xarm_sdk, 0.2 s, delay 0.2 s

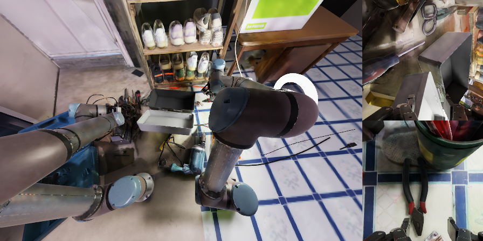R 678 -203 91, 7 -6 -100, -99 -12 -6, 59. L 457 362 161, 38 -68 -62, 61 -32 72, 48. Camera 77 -3 770, 47 5 -88, 5 -100 -3
right.set_servo_cartesian([678.0, -203.3, 90.9, -176.6, -3.7, -83.1])
right.set_gripper_position(576)
left.set_servo_cartesian([457.1, 361.7, 161.3, 130.7, 17.1, 43.4])
left.set_gripper_position(467)

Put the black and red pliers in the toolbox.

right.set_servo_cartesian([705.7, -212.2, 64.1, -180.2, -6.8, -78.3])
right.set_gripper_position(579)
left.set_servo_cartesian([457.2, 361.8, 161.4, 130.7, 17.1, 43.5])
left.set_gripper_position(465)
